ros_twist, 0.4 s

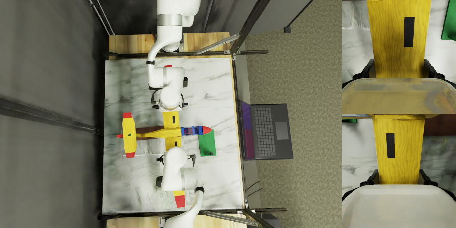R 11 -83 214, 0 -4 -100, 100 5 0, 76. L -3 161 209, 1 3 -100, -100 -5 -1, 76. Camera 16 134 1284, -1 -17 -98, -100 3 0

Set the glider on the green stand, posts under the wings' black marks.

right_twist: {linear: {x: -0.045, y: 0.012, z: -0.002}, angular: {x: 0.00, y: 0.00, z: 0.00}}
right_gripper: {position: 0.035}
left_twist: {linear: {x: -0.043, y: 0.010, z: -0.002}, angular: {x: 0.00, y: 0.00, z: 0.00}}
left_gripper: {position: 0.035}
